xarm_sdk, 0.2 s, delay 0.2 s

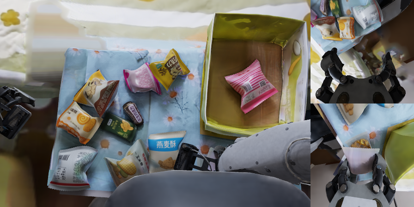R 200 -134 94, -1 5 -100, 97 -25 -3, 66. L 269 376 173, -24 -41 -88, -87 50 1, 120. Camera 198 33 1054, 16 1 -99, 7 -100 0
right.set_servo_cartesian([200.0, -134.0, 94.1, -178.4, -2.6, 75.3])
right.set_gripper_position(467)
left.set_servo_cartesian([269.5, 376.4, 173.2, 179.7, -28.0, -119.6])
left.set_gripper_position(846)

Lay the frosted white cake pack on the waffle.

right.set_servo_cartesian([198.5, -134.4, 64.4, -178.2, -2.1, 77.6])
right.set_gripper_position(441)
left.set_servo_cartesian([269.3, 376.3, 173.1, 179.6, -28.0, -119.6])
left.set_gripper_position(850)
